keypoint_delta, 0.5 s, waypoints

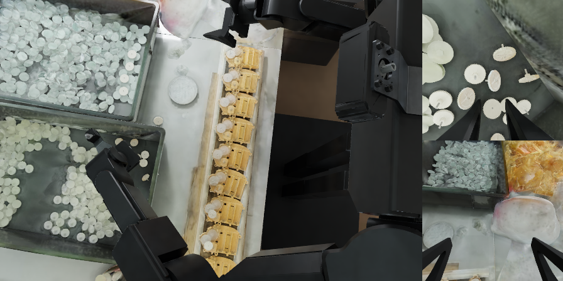R 3 744 450, -80 55 22, 18 -14 97, 99. L -228 913 117, 6 98 20, 74 -17 65, 29. Base. Camera 931, 0 98 19, 100 0 0

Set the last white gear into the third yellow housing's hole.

R500500500500501500500501500 L500502499503500504496501499 B500500500
